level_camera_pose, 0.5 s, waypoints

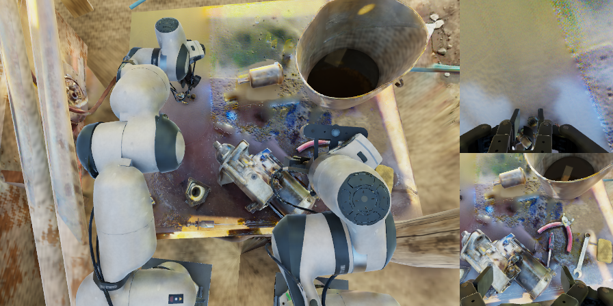R 180 750 231, 4 90 44, 100 0 -9, 89. L -203 1111 656, 1 100 1, 92 -1 -38, 28. Camera 1139, -3 95 32, 100 3 0
R545688308504590544600500491089 L449778414501600501592499462028

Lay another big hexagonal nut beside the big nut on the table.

L449782412500600500593500464027
